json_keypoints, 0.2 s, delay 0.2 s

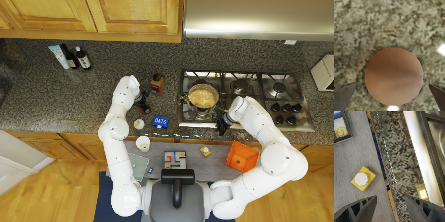R 401 -240 134, 8 25 -97, 96 -29 0, 31. L 607 212 28, 12 -17 -98, -81 -58 0, 83. Camera -99 27 1172, 51 2 -86, 2 -100 -1
{"right": {"points": [392.1, -269.3, 250.3, 377.0, -232.2, 134.4, 425.3, -247.1, 134.3]}, "left": {"points": [592.0, 231.8, 145.2, 565.1, 181.4, 27.7, 649.0, 241.8, 28.0]}}

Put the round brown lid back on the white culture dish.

{"right": {"points": [392.1, -269.5, 250.3, 377.1, -232.3, 134.4, 425.3, -247.1, 134.4]}, "left": {"points": [593.8, 227.8, 131.9, 566.6, 177.2, 14.5, 651.2, 237.3, 14.9]}}
